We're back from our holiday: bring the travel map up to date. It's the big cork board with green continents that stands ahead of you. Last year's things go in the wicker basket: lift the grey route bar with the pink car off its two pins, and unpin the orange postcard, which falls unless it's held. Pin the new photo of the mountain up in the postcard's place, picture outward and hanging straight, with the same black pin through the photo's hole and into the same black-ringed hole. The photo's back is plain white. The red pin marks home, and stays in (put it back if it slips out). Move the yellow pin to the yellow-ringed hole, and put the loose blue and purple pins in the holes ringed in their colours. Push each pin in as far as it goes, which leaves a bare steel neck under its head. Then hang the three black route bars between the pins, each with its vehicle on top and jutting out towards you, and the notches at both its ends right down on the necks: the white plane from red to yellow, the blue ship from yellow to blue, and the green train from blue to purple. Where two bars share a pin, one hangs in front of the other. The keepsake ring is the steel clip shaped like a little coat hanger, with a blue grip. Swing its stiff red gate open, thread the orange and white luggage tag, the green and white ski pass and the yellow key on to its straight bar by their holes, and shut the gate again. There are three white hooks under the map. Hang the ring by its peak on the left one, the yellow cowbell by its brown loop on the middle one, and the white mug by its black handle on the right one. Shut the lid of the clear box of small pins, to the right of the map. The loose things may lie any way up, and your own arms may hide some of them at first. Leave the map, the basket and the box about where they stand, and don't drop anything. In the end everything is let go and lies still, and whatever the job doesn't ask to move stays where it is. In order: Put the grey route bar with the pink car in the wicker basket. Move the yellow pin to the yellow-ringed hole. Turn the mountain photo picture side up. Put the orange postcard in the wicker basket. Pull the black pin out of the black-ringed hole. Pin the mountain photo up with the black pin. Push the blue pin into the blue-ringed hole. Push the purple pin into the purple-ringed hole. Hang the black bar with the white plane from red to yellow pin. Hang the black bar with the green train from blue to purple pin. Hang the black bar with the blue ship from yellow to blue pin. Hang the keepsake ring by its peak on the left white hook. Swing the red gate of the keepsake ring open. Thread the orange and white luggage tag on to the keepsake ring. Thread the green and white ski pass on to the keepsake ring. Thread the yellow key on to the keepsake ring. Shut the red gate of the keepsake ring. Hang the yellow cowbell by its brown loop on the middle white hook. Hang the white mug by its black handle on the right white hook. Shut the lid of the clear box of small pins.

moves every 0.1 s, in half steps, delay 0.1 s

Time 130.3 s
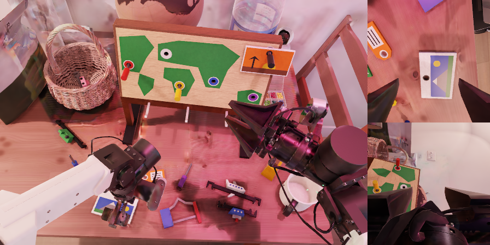C559 R520613325420503560495400498050 L470692311492599507529495596078

R547504519491528506493 L537438532519508484500
R548504522490528505493 L539440533521508485500
R548506522490528505500 L540440534522508483500
R548508525490528505495 L543440538525508482500
R550506530491528506495 L544440539526510481500
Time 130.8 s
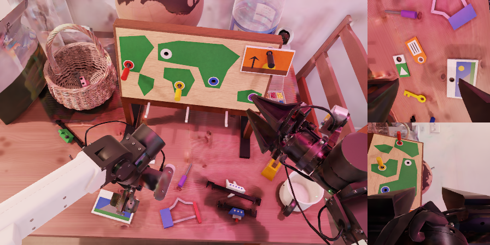C559 R530614331435505576499400506041 L478678318506597522532477592078

R545508530491526506500 L543446538525508482500
R544512536490528505500 L544446539526508481500
R547514542488528504500 L547442542527508479500
R545514541488526504500 L543446540526508481500
R541516544489524503500 L546446540526508481505
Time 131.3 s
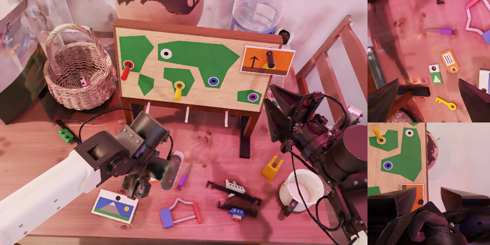C559 R541617341453510588504401514038 L488667327521590539533456584078

R540518550489524503500 L551444540527510479505
R536518545490520501500 L547448538524508480500
R530514539493516500500 L546448540524508480500
R524512538495512501500 L551446543527510479500
R520512533495510501500 L548448541527508479500
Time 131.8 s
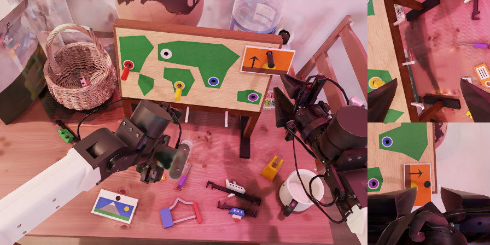C559 R549622352467518593506402521038 L497656335536577552531437572083

R507506530497506501500 L548448541527508479500
R498500529 L552446546527508479500
R495500527 L548448543524508480500
R498496515 L548448543525508478500
R500494504 L551446547527508479500
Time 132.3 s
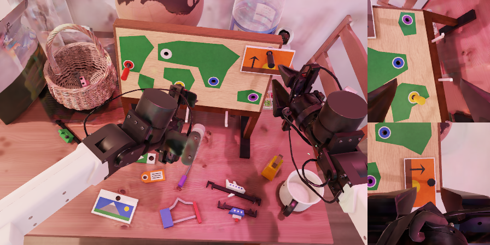C559 R549624360470521593507403524038 L508647344551561561525422557083

R501492498 L549446546527506479500
R501494498 L548448548527506479500
R501494498 L550448549525506478500
R501494498 L552448550524506480500
R501494498 L550450549523506481500
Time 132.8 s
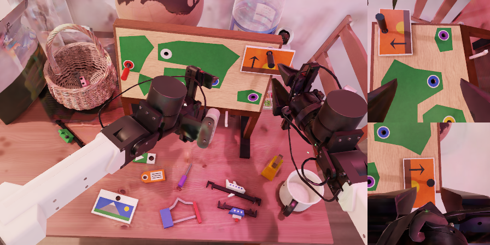C559 R549624360470521593507403524038 L519640353561543566516411543083

R501496498 L545458546522504483500
R501496498 L537466539518502485500
R501496498 L529472534513502489500
R501496498 L525476529510502492500
L520482524507500492500
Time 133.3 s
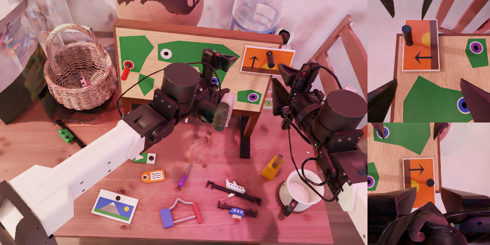C559 R549624360471520593507403523038 L530632363568527568508405529083

L514488520506500494500
L511492516505498496500
L511494516
L510496518
L511496516
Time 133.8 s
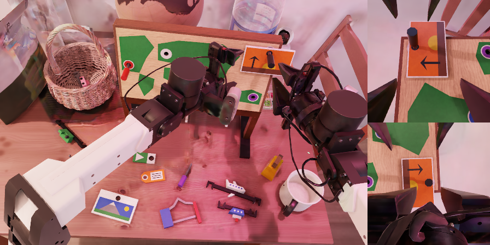C559 R549623360471520594507403523038 L534632367569524568506404527083

L510498515
L507498511
L502500508
L501498505
L500496504
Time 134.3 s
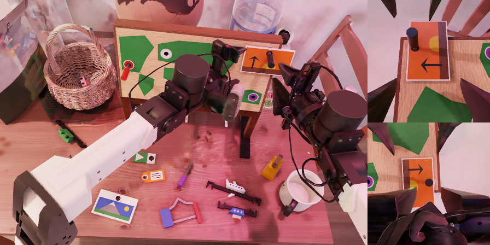C559 R549623360471520594507403523038 L535632369569524568506404527083

L500496504
L500496504
L500496504
L500498504
L501498505
L501498503
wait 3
L506498506
L512500507
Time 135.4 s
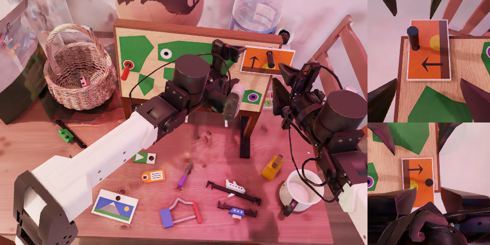C559 R549623360471520594507403523038 L535631369569523569506404526083

L514502508
L512504507
L511504509
L511504509
L512504507
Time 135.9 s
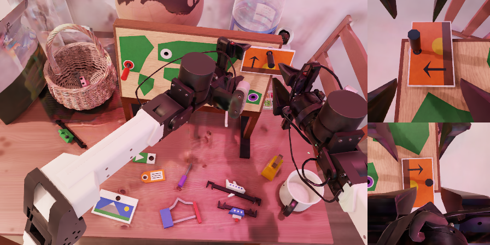C559 R549623360471520594507403523038 L538631371569522569505403526083

L512504507
L511506509
L507506511
L503508514
L501508517
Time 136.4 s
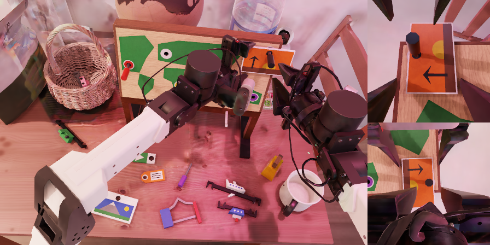C559 R549623360471520594507403523038 L541632373569522569505403526083

L499506513
L497506510
L500500500500500500500
hold
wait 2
L499500502500500500460
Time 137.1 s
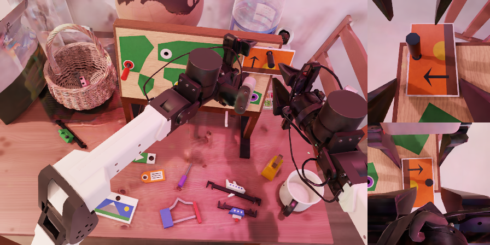C559 R549623360471520594507403523038 L541632374570522568505404526083

L500502500500500500460
L499502502500500500460
L499500502500500500460
L499500502500500500460
L500500500500500500460
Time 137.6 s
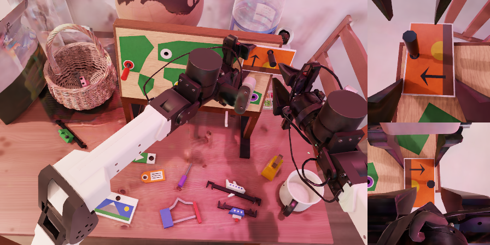C559 R549623360471520594507403523038 L541632374570522568505404526067

R496502514
R492504525
R493502519
R494500517
R495498520
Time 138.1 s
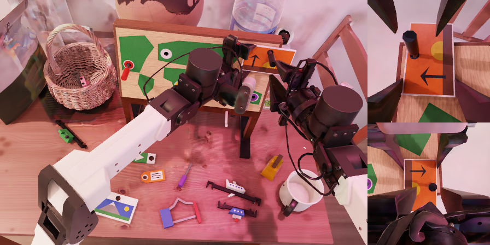C559 R548624363471520593507403523038 L541632374570522568505404526067

R494502522
R494500513
R495500511502502501500
R494500513
R495500516
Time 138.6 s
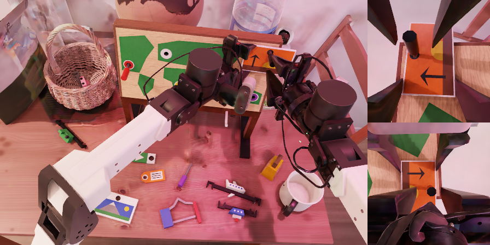C559 R547625367471520594508403523038 L541632374570522568505404526067

R495500516
R496500514
R498500508
R498500503
hold
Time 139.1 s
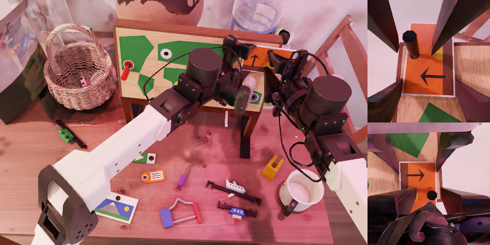C559 R547625369471519594508403522038 L541632374570522568505404526067

hold
R499500502500500500461
R499500502500500500461
R499500502500500500476
R499502502499500502486
R499502502499500502486
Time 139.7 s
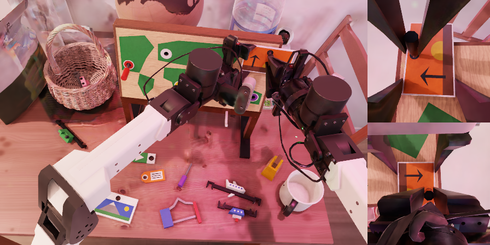C559 R547625369471519594508403522013 L541632374570522568506404526067

R499502502500500500486
hold
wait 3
R499500502496498500490
R499498502493500500490
R502498501492500502490
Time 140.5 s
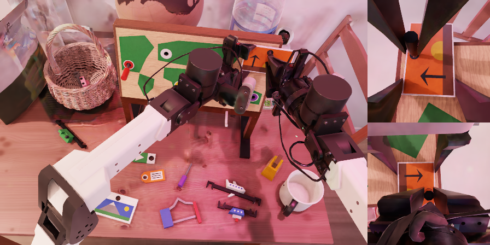C559 R547624369471520594508403523013 L541632374570522568505404526067

R502498501492500502490
R499498497493500503490
R500496493495500501490
R498496487
R499494483
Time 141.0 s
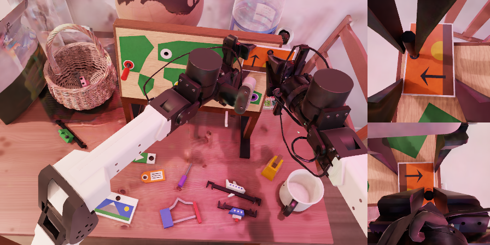C559 R547624369472524593509404527013 L541632374570522568505404526067

R498494480
R498496480
R498494480
R498494480
R498494480
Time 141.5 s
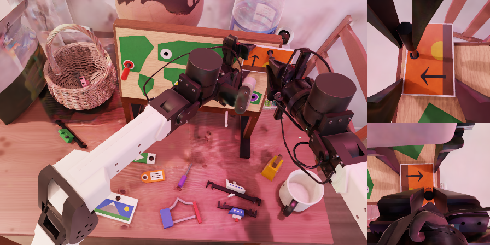C559 R546623366472525593509404528013 L541632374570522568505404526067

R498494480
R498494480
R500500500
R500500500
hold
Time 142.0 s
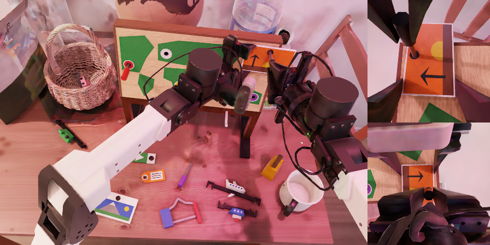C559 R546622363472525593509404528013 L541632374570522568505404526067

R499498495
R498498496501502498490
R496498495503504499490
R495498492503504499490
R496498488503504499490
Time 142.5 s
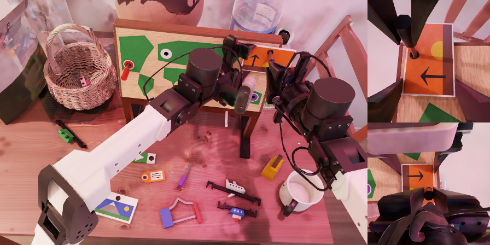C559 R546623364474524594509404527013 L541632374570522568505404526067

R498496485
R496494484
R498494485
R499496483
R501498482
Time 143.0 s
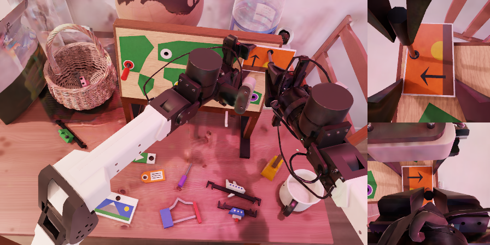C559 R545622361475523594508404526013 L541632374570522568505404526067

R500496484
R500496484
R500496481
R501496482
R500496484
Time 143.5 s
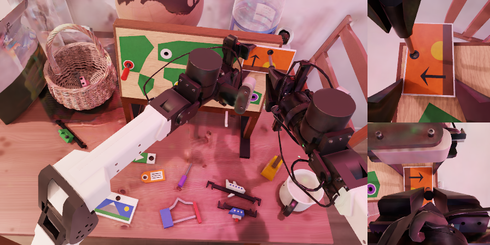C559 R544621358475523594508404526013 L541632374570522568505404526067

R500496484
R500498484
R501498482
R500498481
R500496484
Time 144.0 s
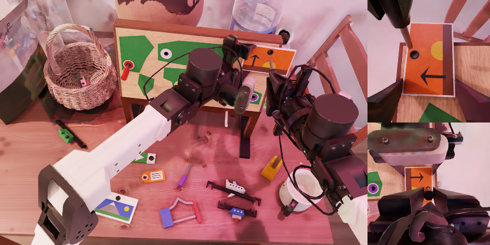C559 R544620354475523594508404526013 L541632374570522568505404526067

R500496484
R501496482
R501496482
R502498489
R501500494
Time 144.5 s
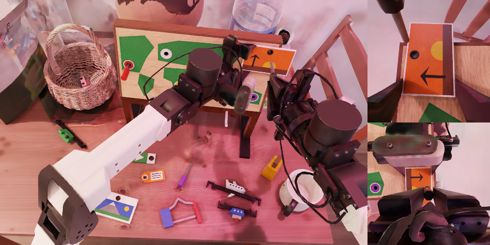C559 R544619351475523594508404525013 L541632374570522568505404526067

R500502496
R502500497
R502500497
R502500497
R502498497
R502498497
R502500497
R502500497
R502498497
R502498497
R502498497
R502500497
R502498497
R502498497
R502498497
R502498497
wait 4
